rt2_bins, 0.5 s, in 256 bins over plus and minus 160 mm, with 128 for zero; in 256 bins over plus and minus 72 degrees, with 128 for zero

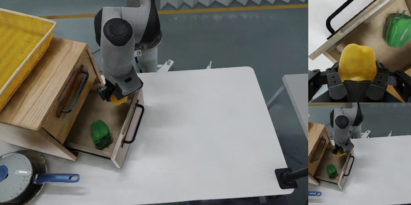R 479 -211 199, -11 -16 -98, 34 -93 12, 58. Camera 915 -188 884, -46 13 -88, 30 95 -2

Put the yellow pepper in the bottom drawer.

0 120 106 71 131 124 117 200
